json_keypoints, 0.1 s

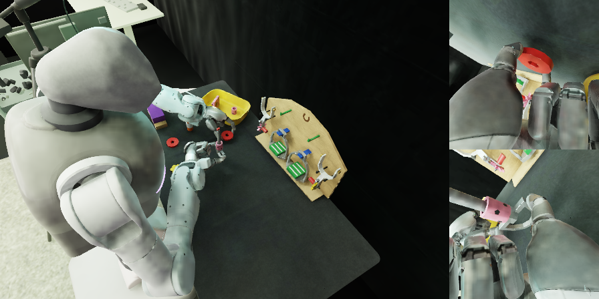R 407 38 99, 100 1 -7, 0 -100 -9, 65, tips -58 -60 202, -56 -139 201, -27 -79 96, -7 -82 91, 12 -87 82. L 507 148 28, 10 -45 -89, 98 22 0, 52, tips -55 65 197, -57 132 198, -26 79 97, -7 82 92, 11 86 82. Camera 86 -554 926, 32 54 -78, 86 -51 0
{"right": {"points": [287.6, 36.6, 107.1, 407.2, 79.8, 102.4, 407.4, -4.5, 94.9], "thumb": [-57.6, -59.7, 201.7], "index": [-56.4, -138.6, 201.2], "middle": [-27.1, -78.7, 95.9], "ring": [-6.7, -81.8, 91.4], "little": [12.4, -87.0, 82.2]}, "left": {"points": [494.5, 202.3, 134.1, 542.2, 156.1, 27.8, 471.7, 140.3, 27.6], "thumb": [-55.1, 65.5, 196.9], "index": [-56.9, 132.0, 197.7], "middle": [-26.5, 78.7, 96.6], "ring": [-7.0, 81.6, 91.8], "little": [11.4, 86.0, 82.2]}}

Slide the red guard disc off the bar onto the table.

{"right": {"points": [287.6, 36.4, 107.1, 407.2, 58.3, 100.5, 407.3, 17.1, 96.8], "thumb": [-57.7, -59.4, 201.7], "index": [-56.1, -138.1, 201.2]}, "left": {"points": [494.6, 202.2, 130.7, 521.0, 151.3, 24.3, 493.5, 145.0, 24.2], "middle": [-26.4, 78.6, 96.7], "little": [11.3, 86.1, 82.1]}}
